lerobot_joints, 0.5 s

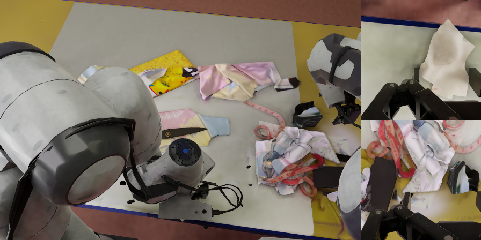R joints -6 -9 -8 -140 -1 131 58, 455 -349 219, 0 0 -100, 95 31 0, 88. L joints -33 5 -7 -171 21 177 -66, 212 26 9, 1 -1 -100, -9 100 -1, 67. Camera -75 -4 968, 50 7 -86, 14 -99 0
{"right_j1.pos": -5.8, "right_j2.pos": -8.8, "right_j3.pos": -7.9, "right_j4.pos": -139.5, "right_j5.pos": -1.4, "right_j6.pos": 131.2, "right_j7.pos": 58.2, "right_grip.pos": 100, "left_j1.pos": -32.7, "left_j2.pos": 5.4, "left_j3.pos": -7.0, "left_j4.pos": -171.2, "left_j5.pos": 20.6, "left_j6.pos": 176.7, "left_j7.pos": -66.2, "left_grip.pos": 75}

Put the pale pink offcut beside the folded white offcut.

{"right_j1.pos": -5.8, "right_j2.pos": -8.8, "right_j3.pos": -7.9, "right_j4.pos": -139.5, "right_j5.pos": -1.4, "right_j6.pos": 131.2, "right_j7.pos": 58.2, "right_grip.pos": 100, "left_j1.pos": -30.8, "left_j2.pos": 5.4, "left_j3.pos": -8.2, "left_j4.pos": -171.4, "left_j5.pos": 20.6, "left_j6.pos": 176.4, "left_j7.pos": -65.9, "left_grip.pos": 30}
